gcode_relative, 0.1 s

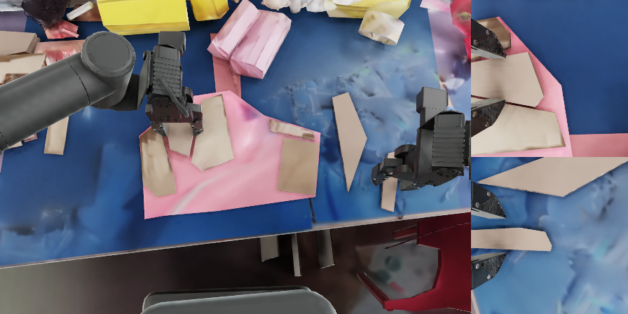R 351 -342 20, 0 0 -100, -20 -98 0, 49. L 466 109 21, 0 0 -100, 1 -100 0, 57. Camera 149 1 854, 29 -1 -96, 0 -100 1

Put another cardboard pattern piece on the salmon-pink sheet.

T1 G91 G1 X0.4 Y-0.7 Z-1.3 A-0.2 B-0.1 C-0.2 S42.2
T2 G91 G1 X0.4 Y-0.1 Z-1.2 A0.0 B0.0 C0.0 S47.0
